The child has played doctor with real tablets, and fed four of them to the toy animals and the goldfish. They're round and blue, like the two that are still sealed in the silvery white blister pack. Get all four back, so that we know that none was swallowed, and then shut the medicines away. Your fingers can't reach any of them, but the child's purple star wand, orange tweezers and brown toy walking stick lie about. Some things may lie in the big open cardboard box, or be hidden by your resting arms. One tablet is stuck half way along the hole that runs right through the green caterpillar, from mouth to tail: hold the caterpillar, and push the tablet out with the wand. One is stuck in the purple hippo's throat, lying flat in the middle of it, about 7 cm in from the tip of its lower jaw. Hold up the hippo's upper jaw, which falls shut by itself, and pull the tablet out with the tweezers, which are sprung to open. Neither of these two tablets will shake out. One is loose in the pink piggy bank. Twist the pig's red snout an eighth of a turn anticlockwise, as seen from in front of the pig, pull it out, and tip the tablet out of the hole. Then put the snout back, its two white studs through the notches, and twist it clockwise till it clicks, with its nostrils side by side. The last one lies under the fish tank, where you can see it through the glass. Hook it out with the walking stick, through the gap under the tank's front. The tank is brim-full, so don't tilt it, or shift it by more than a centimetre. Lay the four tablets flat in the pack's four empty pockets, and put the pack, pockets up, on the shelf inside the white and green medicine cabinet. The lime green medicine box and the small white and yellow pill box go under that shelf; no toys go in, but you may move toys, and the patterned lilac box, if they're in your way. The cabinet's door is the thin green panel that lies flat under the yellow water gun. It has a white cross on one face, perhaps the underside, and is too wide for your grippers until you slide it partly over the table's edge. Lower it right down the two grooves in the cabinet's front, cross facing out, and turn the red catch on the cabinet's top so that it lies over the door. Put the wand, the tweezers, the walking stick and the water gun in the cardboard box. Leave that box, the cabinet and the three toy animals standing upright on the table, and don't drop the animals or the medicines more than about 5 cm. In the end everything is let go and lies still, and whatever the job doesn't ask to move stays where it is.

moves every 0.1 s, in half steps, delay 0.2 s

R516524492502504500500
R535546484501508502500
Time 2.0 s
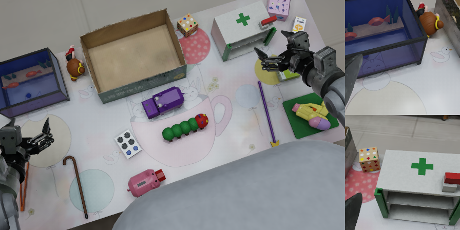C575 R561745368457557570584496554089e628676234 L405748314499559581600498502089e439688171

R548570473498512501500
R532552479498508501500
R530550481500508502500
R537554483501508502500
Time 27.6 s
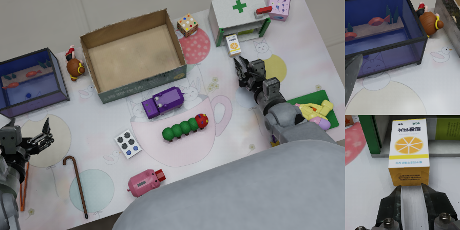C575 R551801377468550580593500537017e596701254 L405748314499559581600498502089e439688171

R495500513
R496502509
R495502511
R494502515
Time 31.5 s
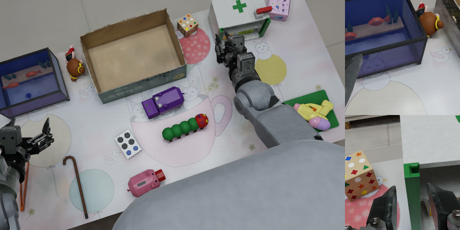C575 R535782391479551584597500524029e590703256 L405748314499559581600498502089e439688171

R498506508500500500471e506498516
R504502501500500498480
R500502500500500500489
R500502500500500500489
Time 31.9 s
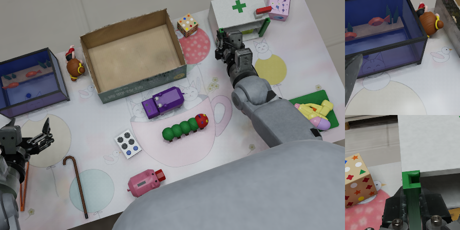C575 R534783393479550584597500524012e589703259 L405748314499559581600498502089e439688171

R500502500500500500489
R503500488500496500490
R508500477498494500490
R512502470498492500490
R512502470500492500490
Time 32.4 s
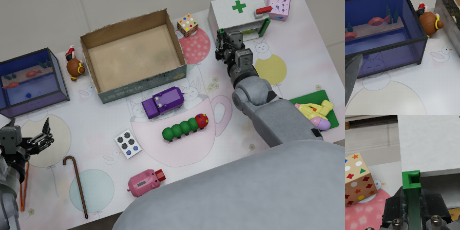C575 R535783392478551583597500526012e591702258 L405748314499559581600498502089e439688171

R512500470500492500490
R514500470500492500490
R514500470500492500490
R514500470500492500490
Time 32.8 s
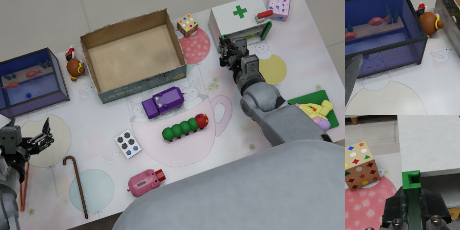C575 R536783387473551582595500531012e596701256 L405748314499559581600498502089e439688171

R514500470500492500490
R513500472500492500490
R511500482500496500519
R506500493500498500519
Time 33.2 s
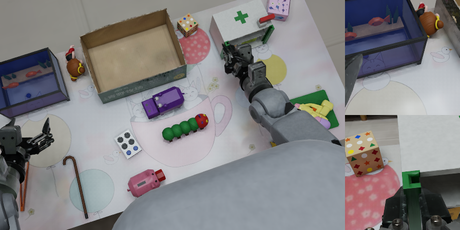C575 R538783381469551580593500536012e601699253 L405748314499559581600498502089e439688171

R502500499500500500516
R504498501500500500506
hold
hold
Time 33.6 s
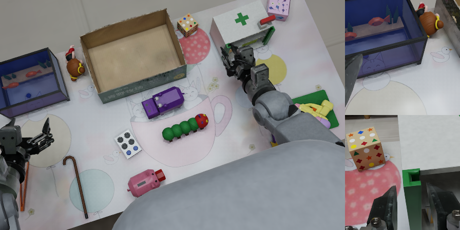C575 R538783380467551580593500538029e603698251 L405748314499559581600498502089e439688171

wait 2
R509490482
R517478463
R522472454
R522472454
R513482472
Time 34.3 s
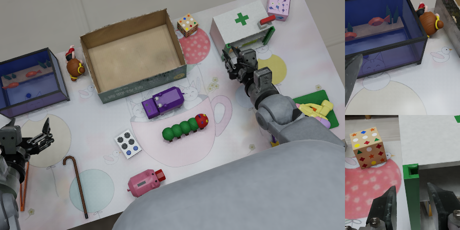C575 R541780374467551580593500538030e606696248 L405748314499559581600498502089e439688171

R507494489
R504498501
R503498503
hold
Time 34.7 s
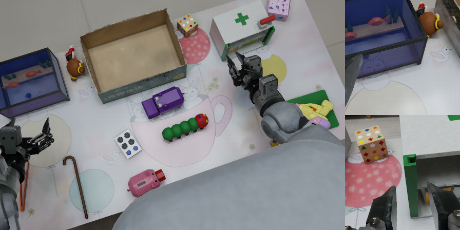C575 R542778371467551580592500538030e609693244 L405748314499559581600498502089e438688171

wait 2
R487498493498492493500 L489520479492500500486
R471494483495482486500 L480540458484500500486
R462490480495478486500 L472548448482498500489
R459488482497476487509 L474548446482498500482
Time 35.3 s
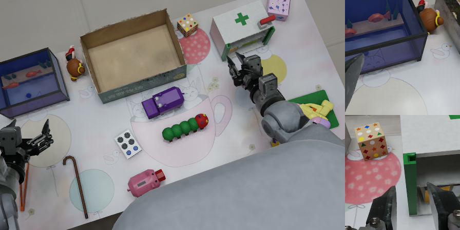C575 R541778369466554577590497542030e611692245 L403752310500563578600498502079e437687170

R459488482497476487509 L473550444482498500485
R459488482495478486507 L472548446482498500489
R457488481495478486507 L472550446480498499483e467478492
R457488481495476486505 L472550446479500501485e465476493
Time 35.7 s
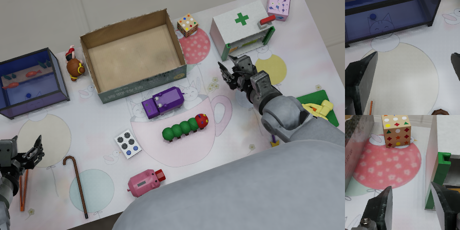C575 R535777365461560570583491554037e615690248 L399760302499571571600498503064e434684168

R459490482495476486500 L475550444479500501489
R459490483495478486506 L479552443480500499484
R457490483495478486505 L477552445480500499487
R457490481497476487500 L475550444482498500490
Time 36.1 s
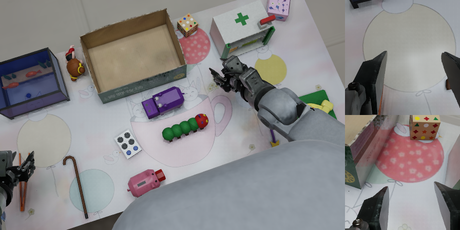C575 R528776361458567561573485567043e617688254 L393769291499580560600498504047e429681168

R459492482497476487506 L474548446482498500495
R461494482495476486505 L474550446480500499500e461480507
R459494483495478486500 L473548450482500500500e457480508
R461494484495478486506 L472548448482500500500
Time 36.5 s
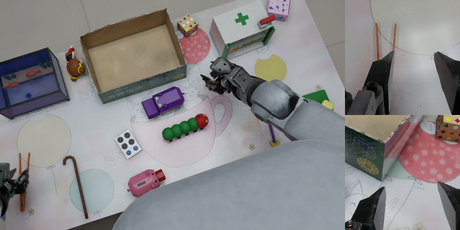C575 R521775357456574551560481578050e618687261 L389779281499587549600498505036e425679168

R457496481495476486505 L477550445480498499500
R461496484497478487500 L474548448480498499500
R453496480496474484506 L484528471490500500500
R447500472493468480505e486474604 L492510490e481488503
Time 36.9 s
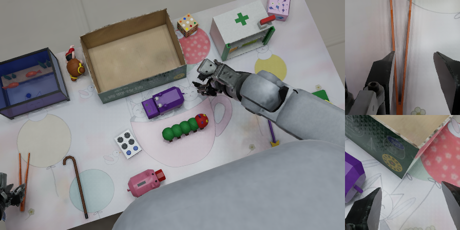C575 R514775353457581540544479588056e617685273 L383789269499593536600498506035e418676170

R442498475493466480508e487418682 Le481486501
R451502482496464476506
R461508482497462472506e433380702 L503502497
R459512482495460470500e403384682
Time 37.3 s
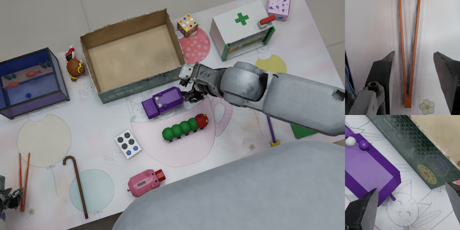C575 R503775345460588526523482596064e611676297 L382790268499594535600499506035e416675171

R456512485497460470500e378394657
R453508490499460473500 Le481484501
R455510491498462475500 Le477480502
R454514484496466476500 L499502496
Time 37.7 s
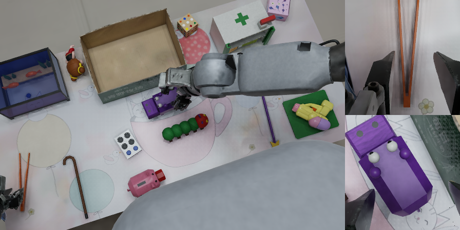C575 R495778339470594513500486599068e596661323 L382790268499594535600498506035e415675171

R456514487497468479500 L503504497
R463512493496472483500
R472512495498478485500e401464518
R484506504500488492500e429464513 Le481484503
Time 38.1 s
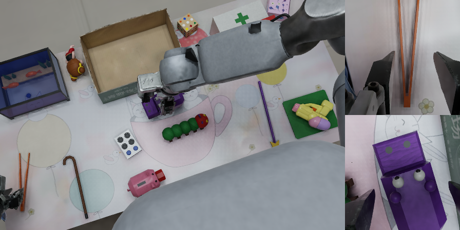C575 R485781333484599502473494596068e571650335 L382790268499594535600499506035e412672171

R486504505502490492500 Le476480504
R491506504500490492500 L499500496
R484506496500490492500 L503502497
R487506501500490494500e442476500
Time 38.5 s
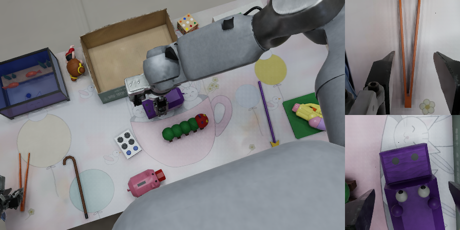C575 R482782332489599499465497594068e557645337 L382790268499594535600499506035e410670172

R487504501500490494500e442472500 Le483486504
R490502508502490492500 Le480482505
R489504503501492494500
R493504502501494496500
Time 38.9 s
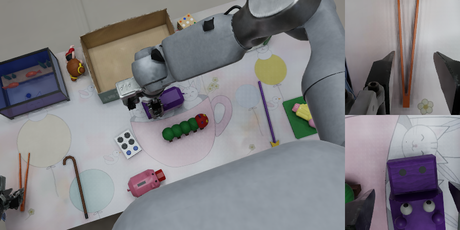C575 R479783331494600497460500591068e549643336 L382790268499594535600499506035e408669172

R497502505
R500500506e490490500 Le491492504
R500500506e492490500 Le491492504
R500498506
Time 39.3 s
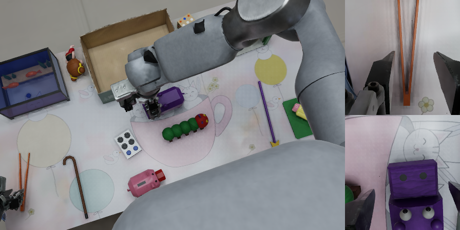C575 R478784330495600497458501591068e545642336 L382791268499594535600498506035e407667172

R499498506
R499498504
hold
hold
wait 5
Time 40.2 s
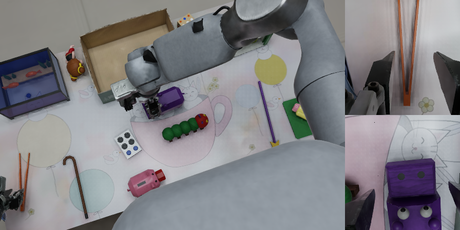C575 R478783331496600497457501590068e544642336 L382791268499594534600499506035e406667173

R500522502 L499520506
R498538501 L498538508
R502540499 L499540504
R503534497 L500534502
R502528499 L497528503e491508520
R502526499 L501526504498500501500e489504520
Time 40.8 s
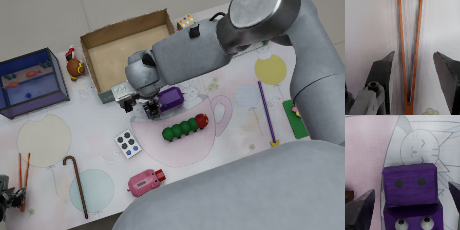C575 R478789331495600498457500590068e542646334 L382797269499594535600499506035e406671176

R502522499 L499522498
R502518500500502500500 L500516502
R502516500 L498516500
R500516500 L502518500
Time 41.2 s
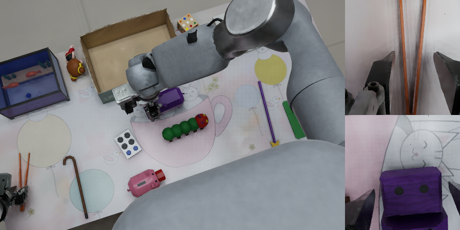C575 R478793331495600498458500591068e541649333 L381801270498594534600500506035e406672179

R500516498 L502518500
R502514499 L504514501
R502508500498500500460 L502508500500500498477e492496506
R502504500500500500460 L502504499500500498477e491494504
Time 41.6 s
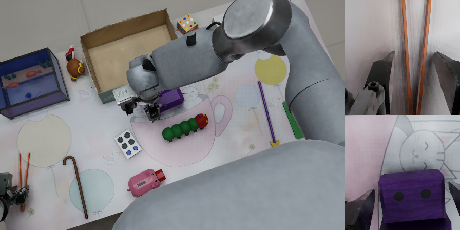C575 R477795331495600498458500591068e541650332 L381803271498594534600500506035e406674181

R501502502500500498460 L497502495498500501483
R502502500500500498460 L500500498500500502494
R502502500500500500460
R502502500500500500460
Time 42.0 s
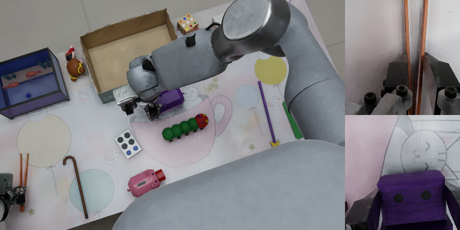C575 R478796331496600497458501591056e540651332 L381804271498594534600500506015e405673181

L501502496
L501502496
hold
hold
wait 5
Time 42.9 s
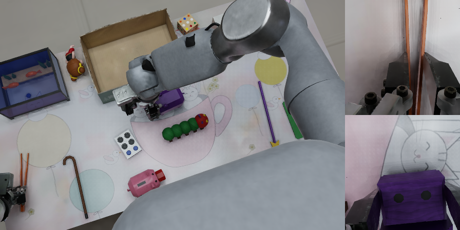C575 R478796330496600497458501591056e541651332 L381804271498594534600500506014e405673181

R498498500495500513490 L514476510500508500500
R496494499487500526490 L530452520498514500500
R505496503491502518490 L524458520500512500500
R509496504494502517490 L535480532502518499500
R498494500490500522490e563516503 L553496534500526500500
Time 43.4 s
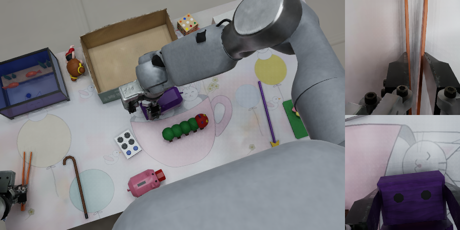C575 R477795330485599492457501590056e547651333 L384799272500594533600500500014e403671181

R502494499489502520490e564518501 L553494542500526500500e480498530
R500494498488504522490 L553494544500526498500e479498534
R500494498488502524490 L555496543500530500500
R502494499489502520490 L552496540500526500500
